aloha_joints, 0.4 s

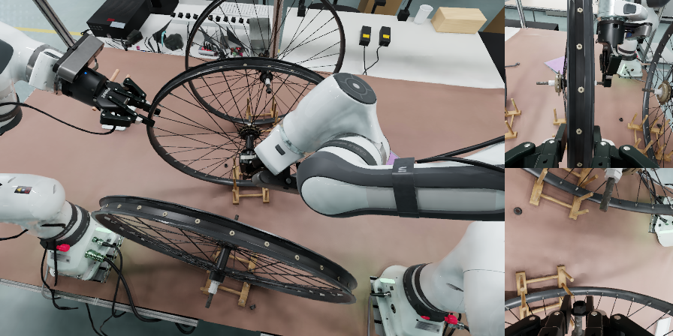R joints 75 -15 -7 -142 19 151 -136, 177 -9 289, -2 46 -89, -19 87 46, 19. L joints 7 -64 -17 -163 -74 93 95, 234 240 406, -2 -84 -54, -100 -3 7, 31. Camera -105 -63 839, 48 8 -87, 16 -99 0
[0.118, -1.118, -0.304, -2.853, -1.285, 1.629, 1.658, 0.36, 1.316, -0.265, -0.122, -2.481, 0.331, 2.631, -2.375, 0.21]

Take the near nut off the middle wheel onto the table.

[0.121, -1.115, -0.305, -2.852, -1.286, 1.626, 1.657, 0.00, 1.266, -0.404, -0.083, -2.565, 0.223, 2.562, -2.291, 0.00]
